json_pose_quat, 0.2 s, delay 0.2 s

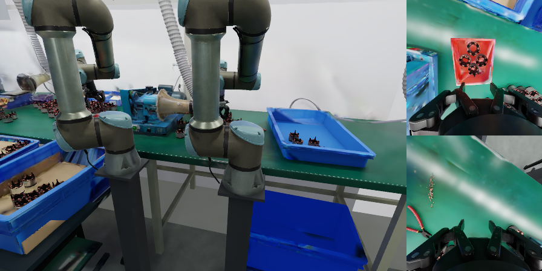R 376 -62 90, 13 9 -99, -49 87 1, 67. L 364 629 142, 36 10 -93, -25 97 0, 69. Camera -747 -286 519, 89 22 -40, 24 -97 0
{"right": {"position": [0.376, -0.062, 0.090], "rotation": [0.072, -0.252, 0.965, 0.026], "gripper": 0.067}, "left": {"position": [0.364, 0.629, 0.142], "rotation": [0.188, -0.124, 0.974, 0.026], "gripper": 0.069}}

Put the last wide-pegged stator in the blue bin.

{"right": {"position": [0.372, 0.070, 0.080], "rotation": [0.094, -0.301, 0.949, 0.033]}, "left": {"position": [0.363, 0.629, 0.142], "rotation": [0.188, -0.125, 0.974, 0.026], "gripper": 0.070}}
